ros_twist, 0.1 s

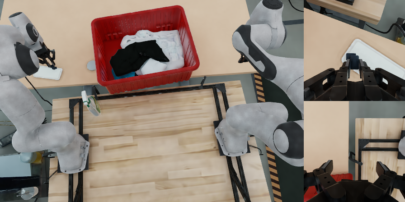R 330 -471 302, -1 -1 -100, -100 3 1, 85. L 504 581 80, -35 -12 -93, -35 94 1, 17. Camera -183 5 1217, 32 -2 -95, -10 -100 -1

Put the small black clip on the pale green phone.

right_twist: {linear: {x: 0.000, y: 0.000, z: 0.000}, angular: {x: 0.00, y: 0.00, z: 0.00}}
right_gripper: {position: 0.085}
left_twist: {linear: {x: -0.002, y: 0.193, z: -0.025}, angular: {x: -0.04, y: 0.01, z: -0.76}}
left_gripper: {position: 0.000}
